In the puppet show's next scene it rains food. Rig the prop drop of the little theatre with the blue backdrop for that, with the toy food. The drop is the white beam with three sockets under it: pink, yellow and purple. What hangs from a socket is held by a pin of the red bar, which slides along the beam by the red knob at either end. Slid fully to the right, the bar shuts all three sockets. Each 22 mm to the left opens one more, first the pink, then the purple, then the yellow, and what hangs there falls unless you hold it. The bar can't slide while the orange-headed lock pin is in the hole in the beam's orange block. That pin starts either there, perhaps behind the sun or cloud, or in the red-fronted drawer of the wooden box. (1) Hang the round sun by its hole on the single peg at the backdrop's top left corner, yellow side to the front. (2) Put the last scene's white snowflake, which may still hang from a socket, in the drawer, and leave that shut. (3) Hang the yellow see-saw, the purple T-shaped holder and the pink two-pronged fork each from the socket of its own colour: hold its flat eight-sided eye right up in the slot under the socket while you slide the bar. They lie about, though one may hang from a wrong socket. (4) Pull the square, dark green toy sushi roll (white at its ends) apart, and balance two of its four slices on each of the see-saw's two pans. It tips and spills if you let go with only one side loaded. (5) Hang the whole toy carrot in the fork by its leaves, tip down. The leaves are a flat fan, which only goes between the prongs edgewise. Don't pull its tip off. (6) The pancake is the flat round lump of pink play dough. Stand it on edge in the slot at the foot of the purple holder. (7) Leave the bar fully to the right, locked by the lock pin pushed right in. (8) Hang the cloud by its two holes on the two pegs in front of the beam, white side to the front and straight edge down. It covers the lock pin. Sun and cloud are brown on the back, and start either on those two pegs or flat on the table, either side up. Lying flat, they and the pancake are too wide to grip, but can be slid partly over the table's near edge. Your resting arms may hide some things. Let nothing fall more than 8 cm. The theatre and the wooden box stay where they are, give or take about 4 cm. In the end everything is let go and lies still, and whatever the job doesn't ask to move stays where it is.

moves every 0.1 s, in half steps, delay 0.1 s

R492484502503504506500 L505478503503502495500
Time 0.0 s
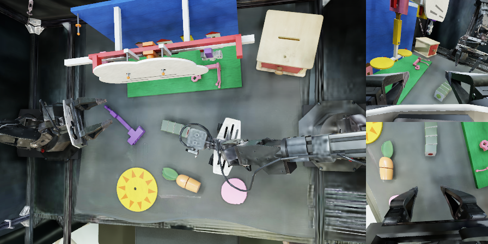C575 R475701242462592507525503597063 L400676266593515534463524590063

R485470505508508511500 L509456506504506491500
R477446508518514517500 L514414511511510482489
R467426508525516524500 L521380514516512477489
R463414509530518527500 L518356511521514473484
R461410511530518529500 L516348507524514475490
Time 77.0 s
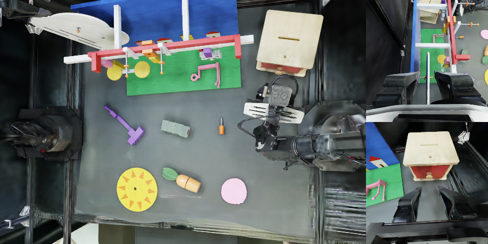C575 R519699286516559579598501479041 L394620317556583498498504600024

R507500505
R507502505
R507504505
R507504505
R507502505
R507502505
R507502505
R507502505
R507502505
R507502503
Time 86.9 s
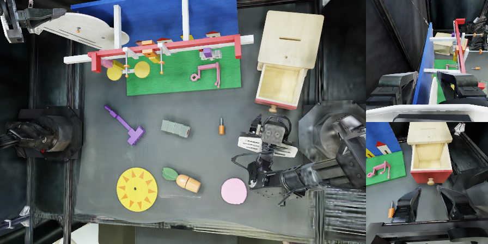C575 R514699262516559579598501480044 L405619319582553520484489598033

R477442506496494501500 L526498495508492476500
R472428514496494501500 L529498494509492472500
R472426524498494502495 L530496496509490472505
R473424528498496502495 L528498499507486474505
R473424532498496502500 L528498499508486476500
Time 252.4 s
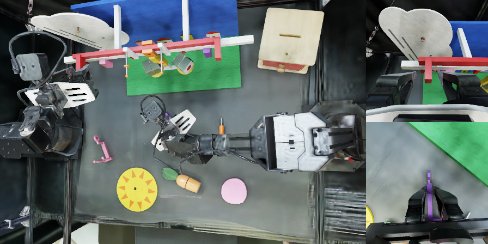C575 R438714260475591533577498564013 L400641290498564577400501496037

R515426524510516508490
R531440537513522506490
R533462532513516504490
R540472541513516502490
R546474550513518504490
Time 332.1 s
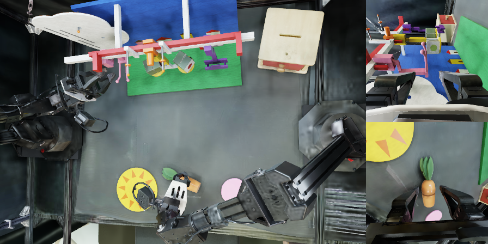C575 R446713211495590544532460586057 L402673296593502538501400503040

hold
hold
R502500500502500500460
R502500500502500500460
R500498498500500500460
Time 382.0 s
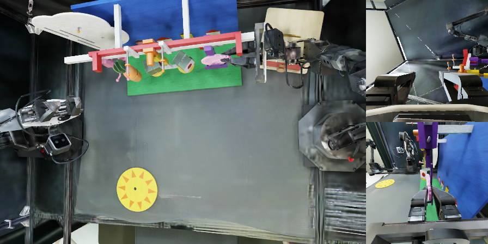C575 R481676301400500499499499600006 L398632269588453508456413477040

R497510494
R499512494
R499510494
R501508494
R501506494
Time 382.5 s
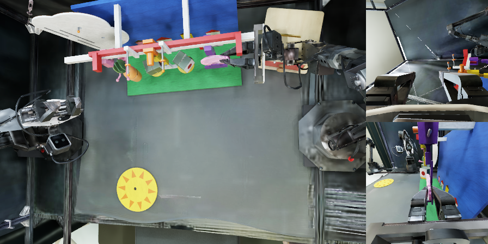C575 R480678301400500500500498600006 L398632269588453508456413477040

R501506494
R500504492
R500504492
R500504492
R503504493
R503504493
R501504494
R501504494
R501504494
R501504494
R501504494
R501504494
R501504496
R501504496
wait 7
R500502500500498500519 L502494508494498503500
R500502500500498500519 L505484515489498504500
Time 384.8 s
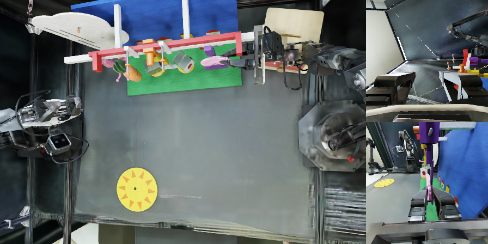C575 R480678300400500499499498600008 L398632270588454509456413477040

R500500500500500500515 L510474533475492507500
R501496504 L515466544467490510500
R519494502 L516462550461488511500
R539492503 L515464554460486512500
R558488507 L512464551458488514500
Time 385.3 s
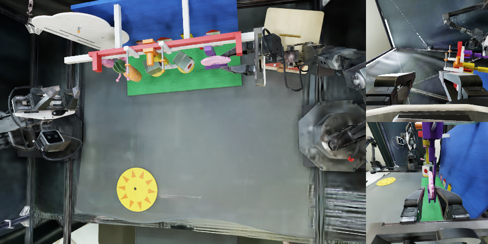C575 R482680299400502498498499600024 L400628278590464524465407493040

R567488511501506506500 L509466549458488514500
R556482506503512507500 L505466546460488516500
R543476502503520507500 L504470544460488516500
R514464487506528511500 L502474542458488516500
R494458481509536513500 L502476540459488518500
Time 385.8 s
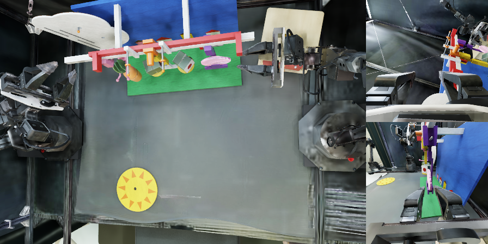C575 R493677298400498508508497600024 L402624289590489541478405523040

R468454470509538515500 L499478537463488517500
R454456462507536515500 L497478535465488517500
R462464471505528513500 L497484527474488513500
R455466480503528514500 L499488525478490512500
R448464492503532514500 L498486523480490514500
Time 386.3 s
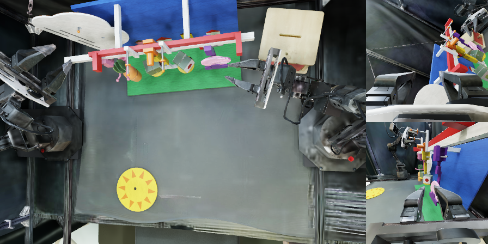C575 R485669290405489528529493595024 L402622294588510547486412545040

R436462484503530514500 L499484525478490514500
R429464489500532512500 L495484525478490512500
R424468496500534510500 L495486525476492511500
R418474495497532507500 L495484525476492511500
R445480500497522507500 L498486519483494507500
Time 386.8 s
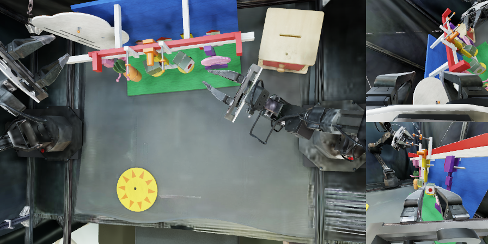C575 R471664286414483548549492587024 L401621298583529549492420560040

R445476500497522507500 L497486517485494507500
R437470500500528508500 L497486517481494508500
R420466487500528510500 L496484521478492510500
R441472489498520511500 L495486517483494507500
R442470493498522509500 L495484517483494505496
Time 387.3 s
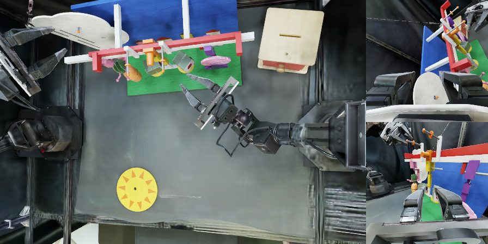C575 R456661283424483563565494576024 L400621301577544546496431572040

R433464492498528509500 L494484522479492508500
R426462484498530511500 L494482523475492509500
R423460480496532511500 L492484524474492511500
R423454482496534511500 L491482526472492512500
R432456487494530511500 L492484522475492509500
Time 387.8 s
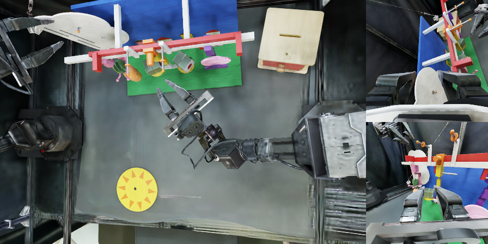C575 R441657280441483579580495559024 L399620305570559540498446584038

R434454484494530513500 L490484522475492509500
R432452485494534511500 L488482523474492511500
R440450487496530511500 L488482521475494509500
R449454487496524511500 L488486521473494509500
R455454490496522513500 L488486521473494509500
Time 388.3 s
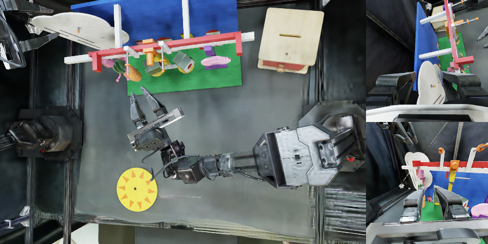C575 R429653277458484589591497542024 L398619309563571530498463593038

R464456493496518513500 L487488519477494508500
R472458493498514511500 L485488519474494511500
R479462496498510511500 L483492519470492512500
R487464498500508510500 L487490515479494508500
R494472501500504508500 L488492510481496508500
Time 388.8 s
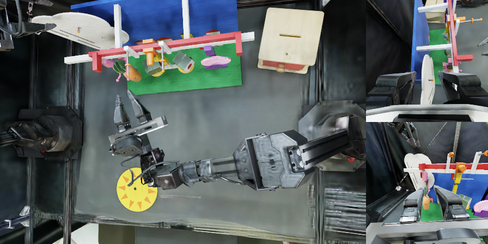C575 R422651275468485594595498532024 L396620313555582515496484599038

R498480500501502506500 L489492506483496507500
R500480500 L487494509485496505500
R500476502501500506500 L489492506489496504500
R500472502500500508500 L489490504491498504500
R500472502500500508500 L494492503
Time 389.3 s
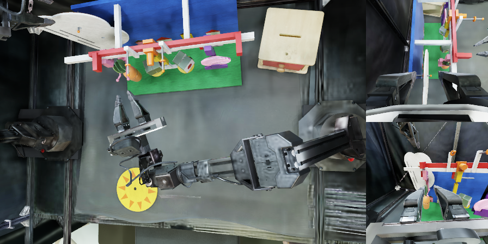C575 R421652275469485594595497531024 L395621315549587504494499600038

R502472502500500508500 L497498505498500500500
R502472502502500508500 L497496505
R503472504502502508500 L496492503
R502472502501500506500 L494488501
R502470502502500508500 L494486499
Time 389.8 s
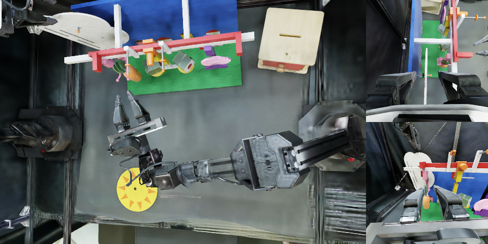C575 R421652275469485594595497531024 L395623316548588502494501600037

R500470502500500508500 L494486499
R502470502502500508500 L494486499
R502470502502500508500 L494486499
R500470502502500508500 L494486499
R502470502502500508500 L494488499
R502470502502500508500 L496490499
R502470502502500508500 L498492498
R503470504502500508500 L497492496
R502472502500500508500 L497492496
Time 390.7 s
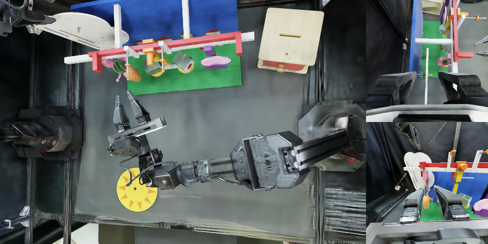C575 R421652275469485594595497531024 L395622316548588503493501600038

R502474502499500506500 L497492496
R502474502499500506500 L497492496
R502474502499500506500 L497494496
R502474502499500506500 L497494496
R502474502499500506500 L498494498
R503474504500502508500 L500496500
R502474502500500508500
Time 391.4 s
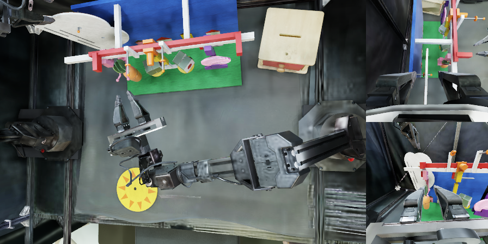C575 R421652275469485594595497531024 L394621316548588503493500600037

R500474502499500506500
R502476502499500506500
R502476502499500506500
R503476504499500506500
R502476502499500506500
R502474502499500506500 L505508503496498501500
R503474504499502506500 L510518508494498501500
R502474502499500506500 L518534511491500504500
R502474502499500506500 L522546510489500504500
R502476502499500506500 L525550503491500504500
R502476502499500506500 L524550499493500503500
R502476502499500506500 L522548496494502503500
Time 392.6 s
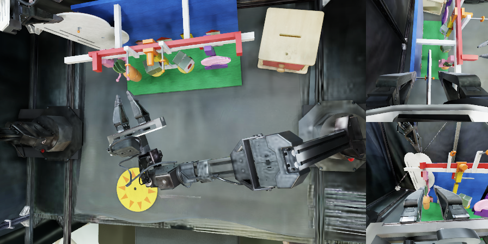C575 R421652275469485594595498531024 L397626318548588501492503600037

R502476502499500506500 L520542496
R502476502499500506500 L516538497
R502476502 L511528496
R502476502 L509524496
R502476502 L509526496
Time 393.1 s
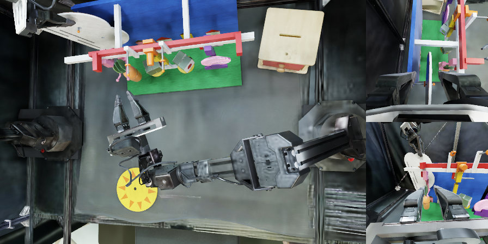C575 R421652275469485594595498531024 L400632318548588500492505600037

R502476502 L511528494
R503476504501502506500 L509524494
R500480502 L507514495500502502500
R500488502 L504506497
R500490502 L501506496
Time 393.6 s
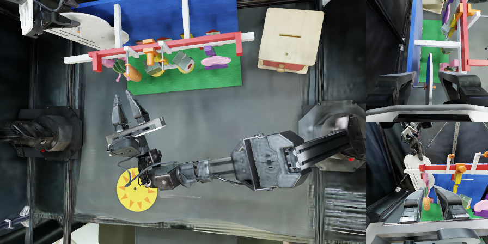C575 R421650275469485594595499531024 L401634318548588500492504600037

R500492502 L501506494
R500492502 L501506494
R500492502 L501506494
R500492502 L503506493
R500494502 L503506493
R500496502 L501504496
L501504496
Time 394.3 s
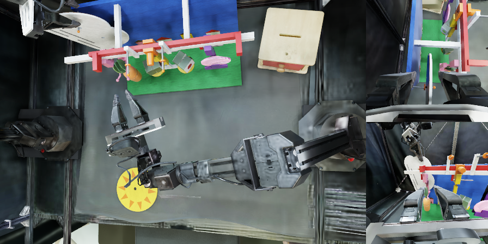C575 R421649275470484594595500531024 L402634318547588500492504600037

L501506496
L501506496
L501504496
L500504498
L501504496
L501508494
L500512492
L501512494
L501508494
L500504498
L500500498
L500500498500502502463
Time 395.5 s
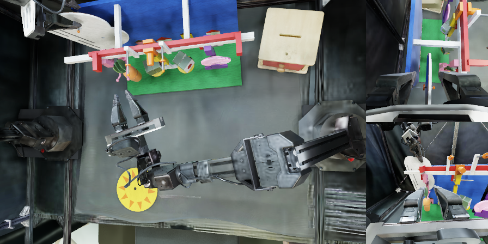C575 R421649275470484594595500531024 L402635317547588500492505600037

L502500500500502500463
L502498500500502500477
hold
hold
hold
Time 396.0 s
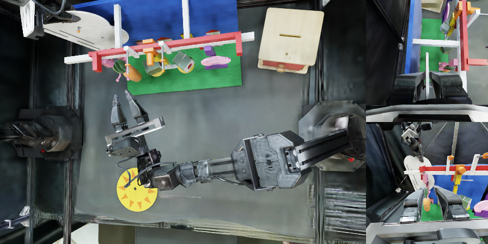C575 R421649275470484594595500531024 L401634317547588500492504600004

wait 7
L501500494
L502500489
L502500487
L501502485
L499502482
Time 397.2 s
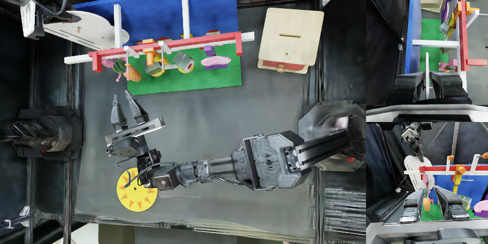C575 R421649275470484594595500531024 L402634317547588500493504600004

L500502478
L500502478
L500502478
L500502478
L499504476
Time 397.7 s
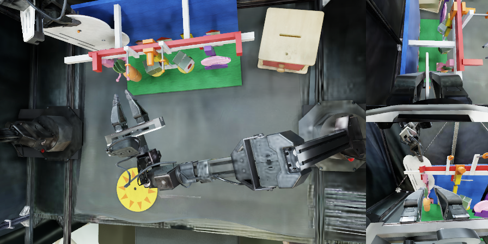C575 R421649275470484594595500531024 L402634314547588500493503600005

L501504473
L501504475
L501502485
L499500494
L496500499
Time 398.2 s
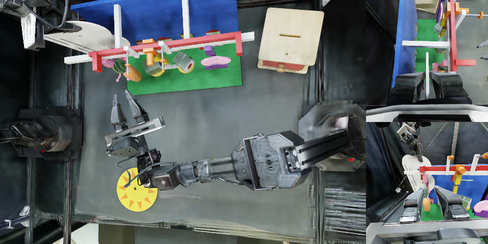C575 R421649275470484594595500531024 L403634311547588499494504600005

L496500499
hold
hold
hold
hold
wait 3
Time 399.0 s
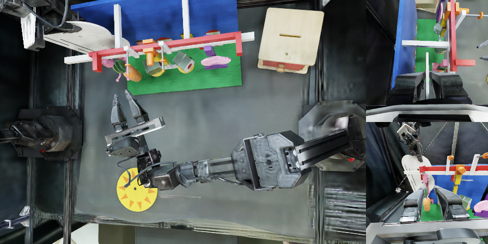C575 R421649275470484594595500531024 L402634311547588499493504600005

hold
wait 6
R508480488498496502500 L492488489504498497497
R517460474497492507500 L484478479506498497497
R528448454498488509500 L476458470513496493497
R530452431499484506500 L475444466519496490497
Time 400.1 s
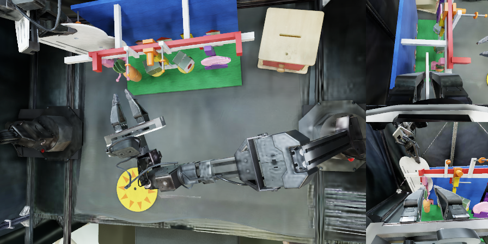C575 R423644274469484594595502532024 L400631309548588502492502600004

R529464427499482504500 L479442465519496490497
R529464429498482502500 L479440467520496488497
R532464433500482502500 L479438467520496486497
R533464430500482502500 L479434467521496484497
R523480449500488500500 L488458480514498489497
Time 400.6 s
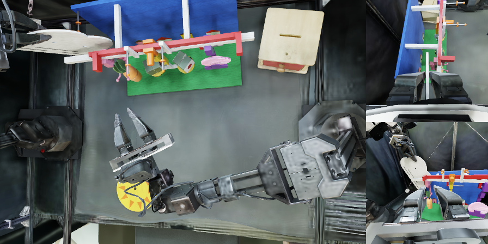C575 R430635261458483589590506543024 L395617301556581517488488599004

R527482450500488500500 L495462483510500490497
R537480448502486500500 L499462486510500488497
R532484457502488500500 L502468489508500490497
R543496467502490498500 L501458485512500488497
R555506481501492496500 L499446484513500485497
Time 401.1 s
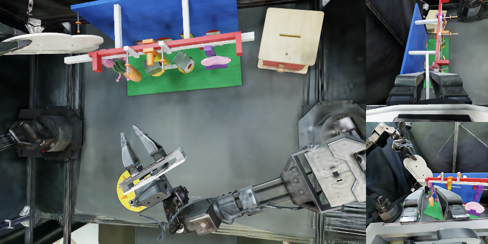C575 R437629251450483585586507551024 L392608296563574524486480597004

R571514497501494496500 L504432479514504477497
R576524506503496493500 L512424475515506473497
R574530512503498493500 L515428475513508473497
R570532513503498493500 L532428477511512471497
R568534513502496491500 L545428481506516470497
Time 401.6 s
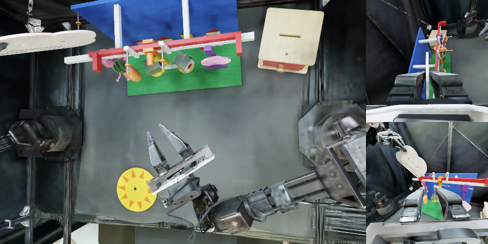C575 R453631253448483584585505553024 L393593289577557528485473595004

R553532510502496491500 L545442489505514475497
R538528505503498493500 L554448494503516475497
R525526501503500495500 L567448497501520473497
R518522499503498495500 L562456502500518478497
R509520496503498495500 L568460505495518474497
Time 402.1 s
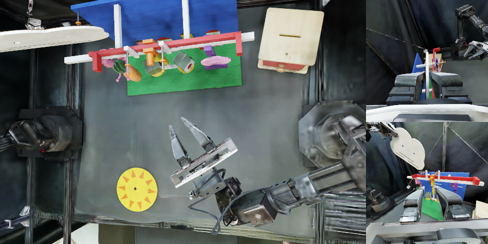C575 R461633256447484583584503554024 L402581286589541520491473596004

R500520492503498495500 L574460506494520471497
R497520493503498495500 L561472509494516477497
R496520491503498495500 L554490506490514478497
R496518491503498495500 L551502500487516474497
R496518491 L544528487485516472497
